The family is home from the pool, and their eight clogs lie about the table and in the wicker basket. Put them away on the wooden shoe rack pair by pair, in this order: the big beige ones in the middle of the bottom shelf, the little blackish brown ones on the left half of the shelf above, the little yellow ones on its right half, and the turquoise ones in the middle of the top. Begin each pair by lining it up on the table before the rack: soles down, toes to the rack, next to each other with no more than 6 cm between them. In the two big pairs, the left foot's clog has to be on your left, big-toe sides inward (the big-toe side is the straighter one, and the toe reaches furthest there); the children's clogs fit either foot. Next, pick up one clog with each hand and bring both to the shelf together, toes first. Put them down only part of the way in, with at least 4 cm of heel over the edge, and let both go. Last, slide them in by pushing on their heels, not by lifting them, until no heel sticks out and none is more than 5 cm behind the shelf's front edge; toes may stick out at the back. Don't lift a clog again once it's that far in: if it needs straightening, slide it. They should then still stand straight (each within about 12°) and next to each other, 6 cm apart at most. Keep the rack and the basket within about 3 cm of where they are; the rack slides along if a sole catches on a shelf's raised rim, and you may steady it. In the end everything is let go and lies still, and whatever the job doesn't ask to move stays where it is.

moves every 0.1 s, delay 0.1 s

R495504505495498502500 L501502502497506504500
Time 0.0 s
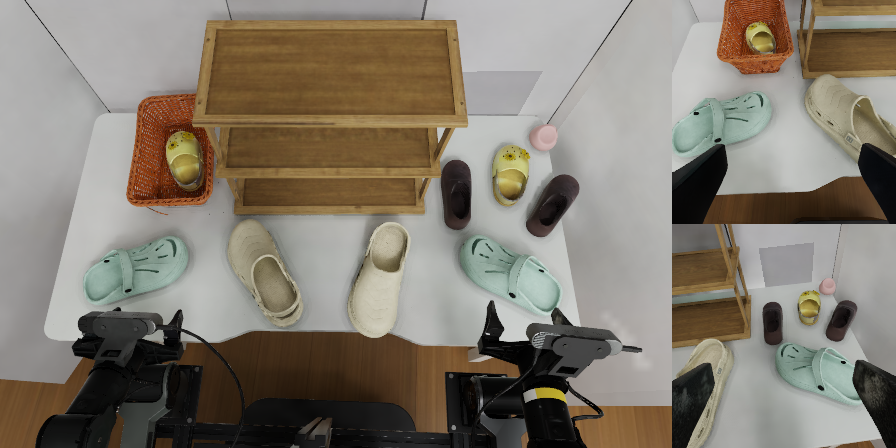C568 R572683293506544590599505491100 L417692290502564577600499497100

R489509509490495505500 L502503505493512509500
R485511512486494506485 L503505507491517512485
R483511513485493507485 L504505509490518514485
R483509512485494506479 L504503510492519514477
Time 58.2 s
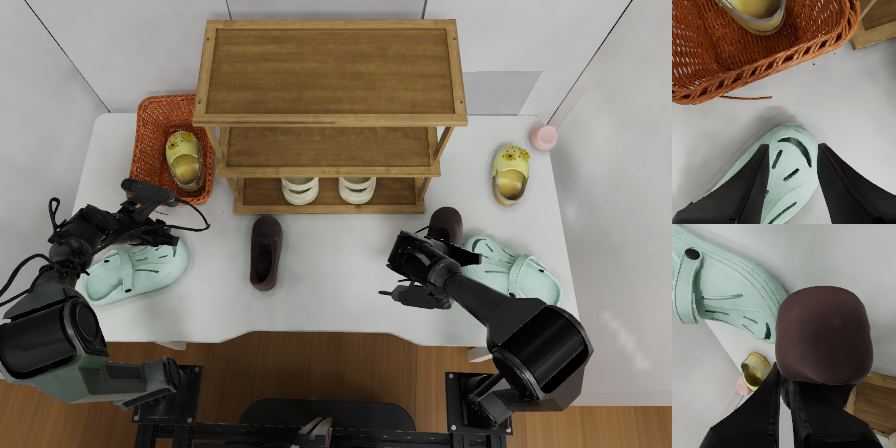C568 R552725327550581530414546522004 L401725341510594534595501469036

R464512488500494501497
R462511492502493503497
R460511496504493505497
R458510499505492507497
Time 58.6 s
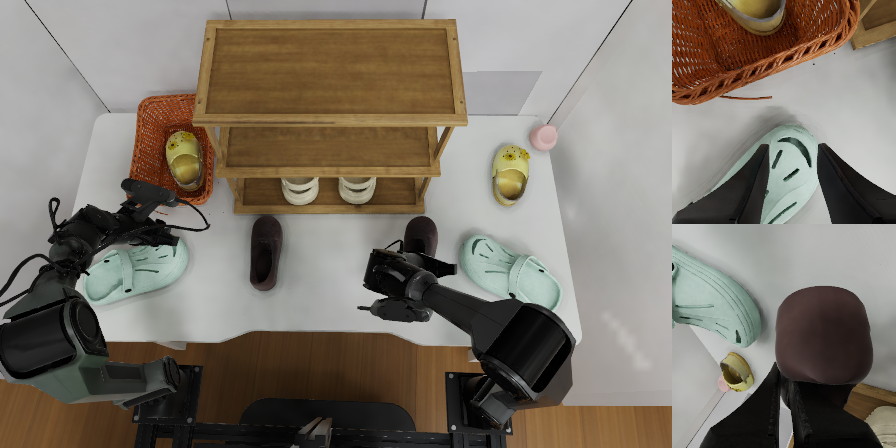C568 R540727323546582534411544515004 L401725341510594534595501469036

R456510502507492509497
R455508504507492510497
R456507505508492510497
R455507506507492510497
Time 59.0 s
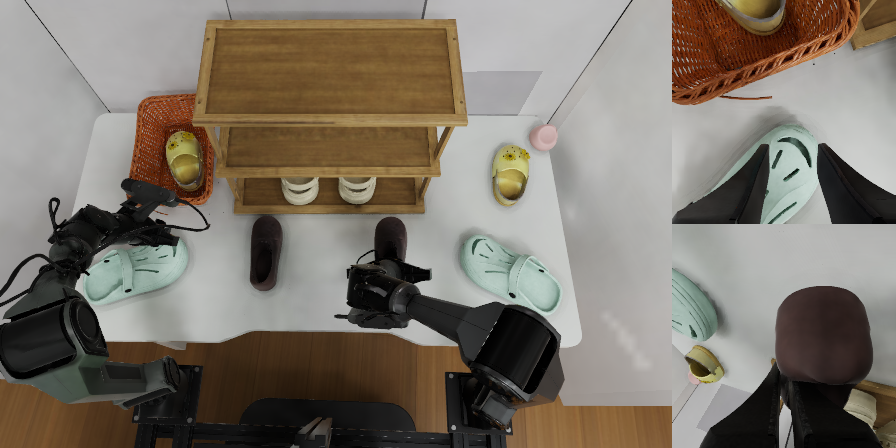C568 R526729322534584543406533510004 L401725341510594534595501469036

R455507507507493510497
R456507507506493510497
R455508508506495510497
R454508508506496510497
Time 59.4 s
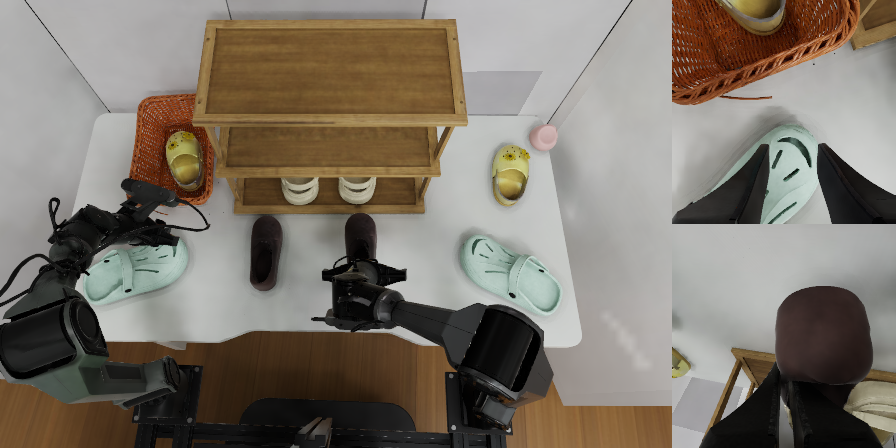C568 R511730324521583551403522505004 L401725341510594534595501469036

R455509508505497510497
R456513507504498510497
R459516506504499510497
R464517505503500508497
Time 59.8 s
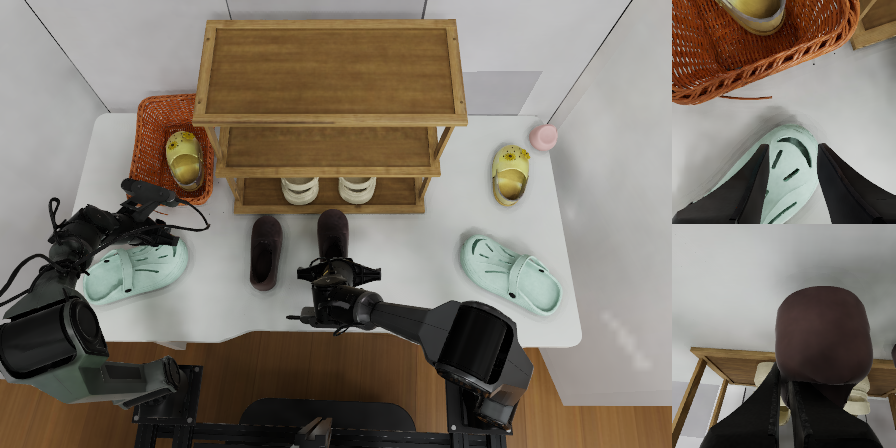C568 R497733326511582556401511504004 L401725341510594534595501469036

R473514504502500506497
R484516503501499504497
R492518502
R496519501
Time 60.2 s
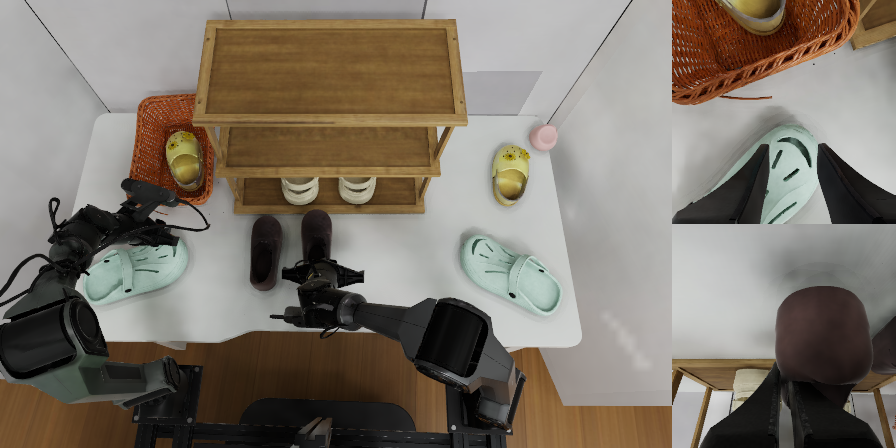C568 R489737327506582557400504504004 L401725341510594534595501469036

R499519500
R501515499
R502515498
R502515498
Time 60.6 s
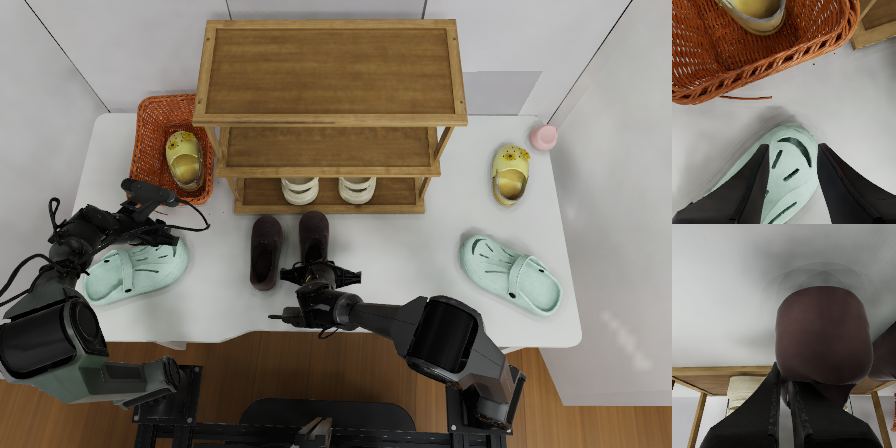C568 R488740328504581558400502504004 L401725341510594534595501469036

R502516498
R503517498
R503515498
R503512498
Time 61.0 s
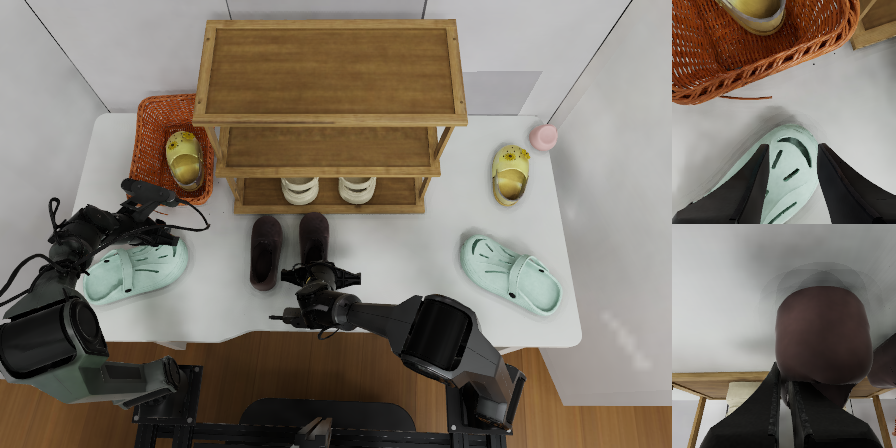C568 R488743328504581558400502504004 L401725341510594534595501469036

R502509498
R502508498500499498527
R503508498500499498527
R503507498499499499518
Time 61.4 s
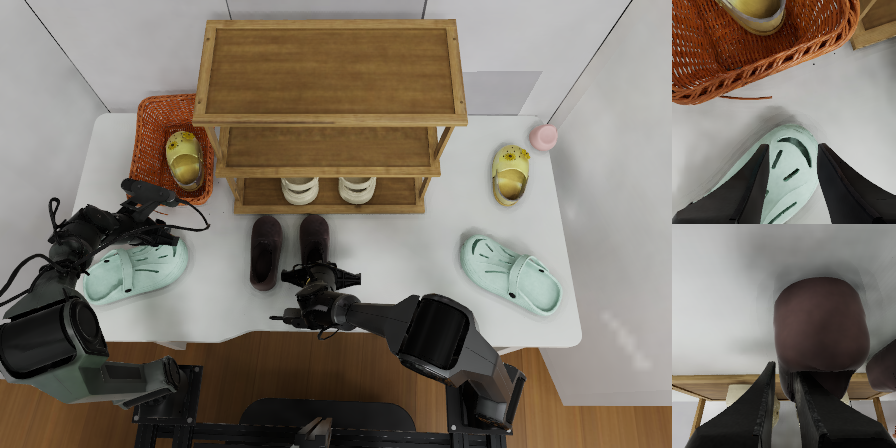C568 R488744328505581558400503504020 L401725341510594534595501469036

R503505498
R501503498
R500502499
hold
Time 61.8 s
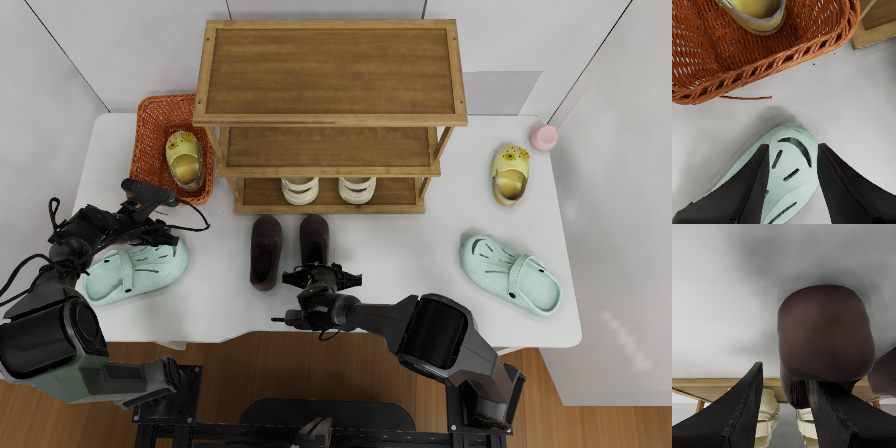C568 R489745327504581558400503503030 L401725341510594534595501469036

hold
hold
R500486495 L508502497501499502500
R499471491 L515504494501498505500
R500472493 L513504494501499505500
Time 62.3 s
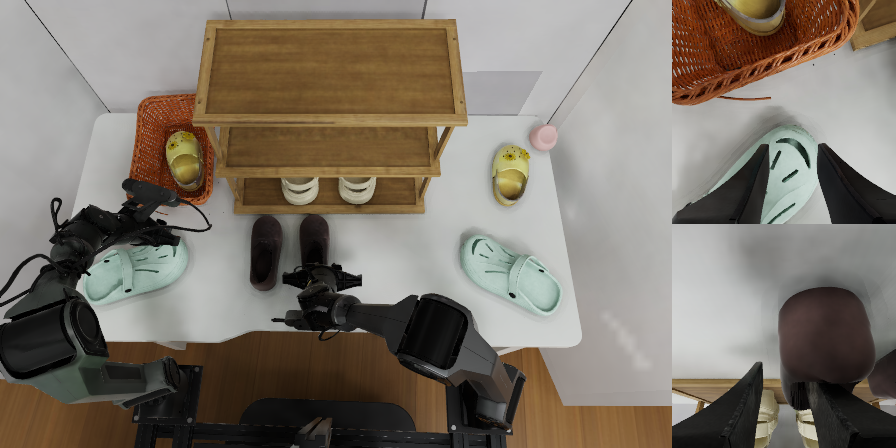C568 R489744326504582557400503503030 L402726341509594534595501470036

R501471492499503502500 L518504492504499506512
R501470491498506505500 L525505490506499507512
R501478491495510510500 L525505491507499506519
R501487492493513514500 L518504493506500504514
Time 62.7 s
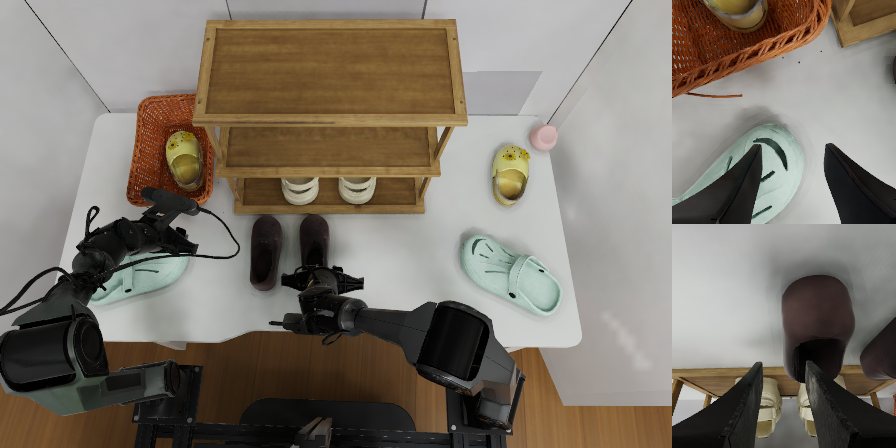C568 R489736322504584554400500507030 L410728337502593537595510471053

R499496493491514516500 L512501497506501502519
R500501494490516517500 L511500498505501501513
R499503494490517518500 L509500498504501501519
R498502494490517518500 L508500497504501501513
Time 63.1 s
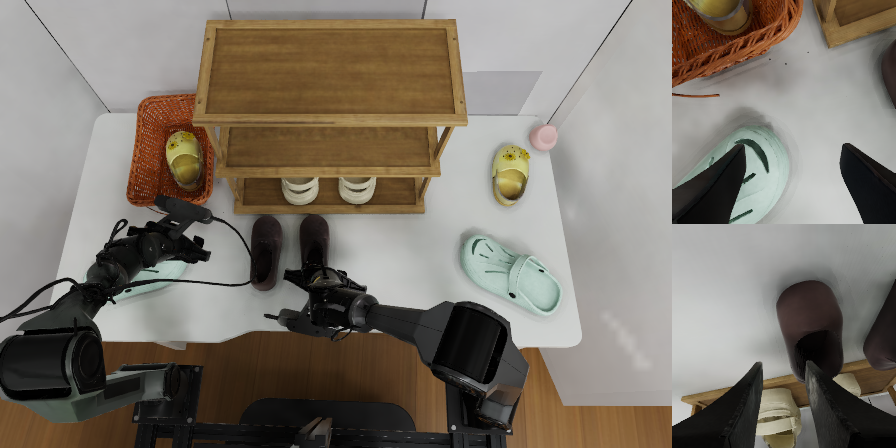C568 R490736320498589545404486523030 L414729336501591541595512472078

R497502494490517518500 L508500497504501501506
R496501494491517518500 L508500498504501501500
R495500495491518519500 L508499498504501500500
R494500495491518519500 L508499498504502500500
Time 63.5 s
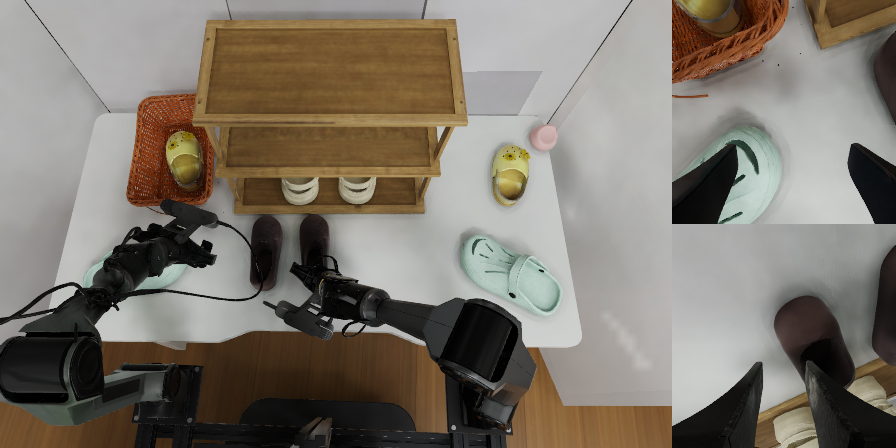C568 R490738318491592537412475540030 L416730335500590543595513471083

R493499496492519518500 L509499497504502500500
R493498496492519518500 L509500498504502499500
R493498496492519518500 L509500498504501499500
R492497497492519518500 L509500498504502499500
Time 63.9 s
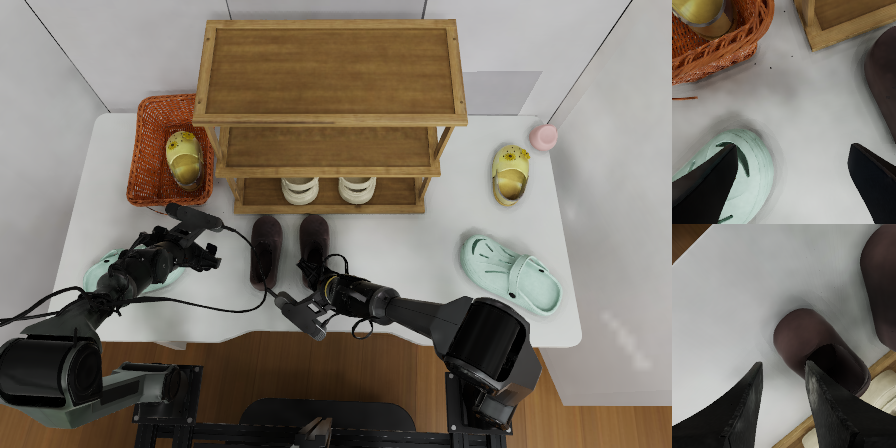C568 R489740315482593531426466559030 L419731334501589546595514471083

R492497497492519518500 L510500497504501498500
R491496498492520518500 L510500497504502499500
R491495499493520518500 L510499497504502499500
R491494500493520518500 L510499497504502498500
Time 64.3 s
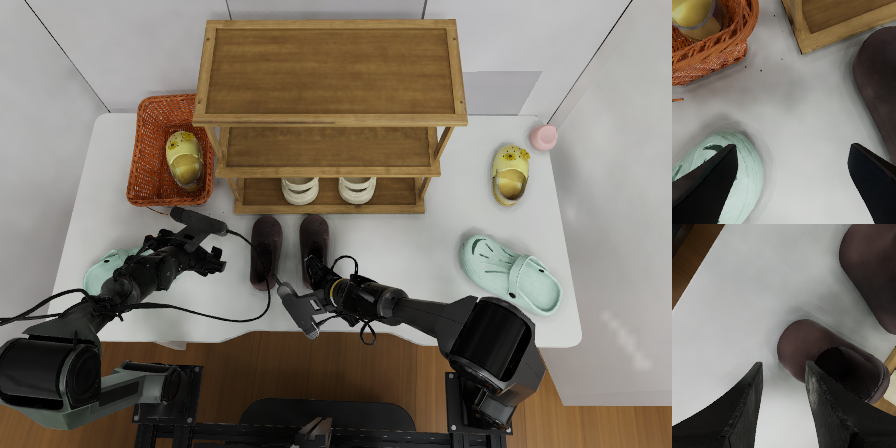C568 R487741313472592527446462575030 L422731334503588548595513470083

R491494501493520518514 L510499497504502498500
R491493502494520518514 L510500497503502498500
R491492503494521518520 L511499497503502497500
R491491504495521517514 L511499496503501497500
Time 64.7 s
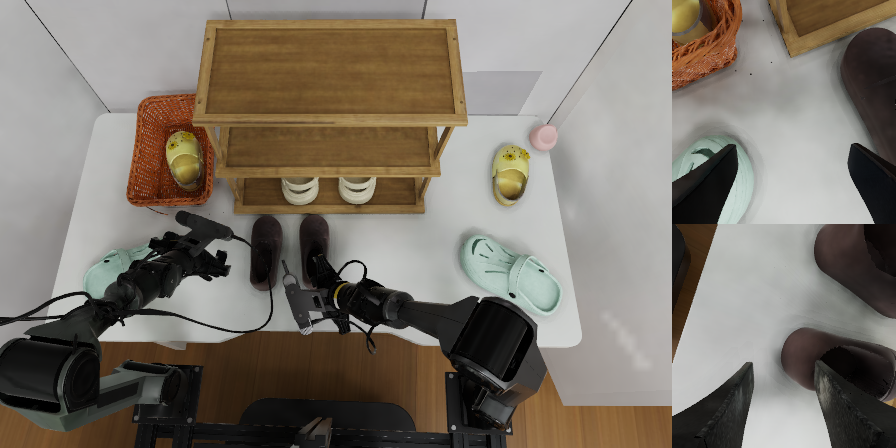C568 R486742312463589526470461587046 L425732333506586550594513467083

R491491504495521517521 L511500496503501496500
R491491504495521517515 L511500496504501496500
R492490504496521517521 L512500496504501495500
R493490505496521517514 L512500496503502495500
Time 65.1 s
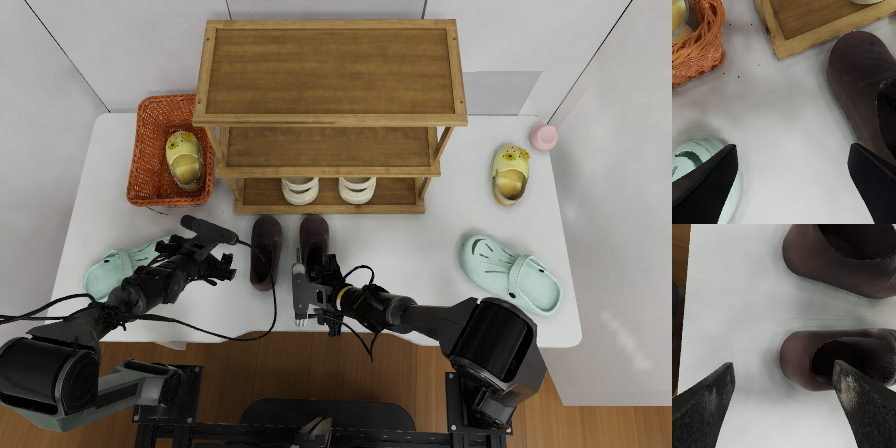C568 R484741313456584530496464593074 L428732331509585552594510467083

R494490506497521517507 L512499495503503495500
R494490507497521517500 L512500495502503495500
R495491508498521517500 L513500494502503495500
R497492509498522517500 L514500494502503494500
